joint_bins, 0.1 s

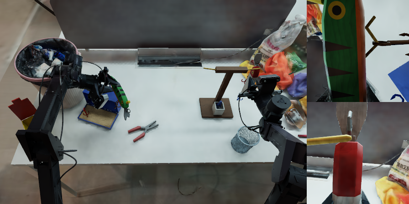R joints -16 117 73 47 -23 2, 592 -391 206, 99 14 -1, 14 -99 -1, 24. L joints 1 132 131 -62 50 151, 533 188 194, 30 -77 -57, -16 54 -82, 35. Camera -1 6 867, 57 2 -82, 5 -100 1

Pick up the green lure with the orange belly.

128 128 128 128 128 128 0 128 128 128 128 128 127 0
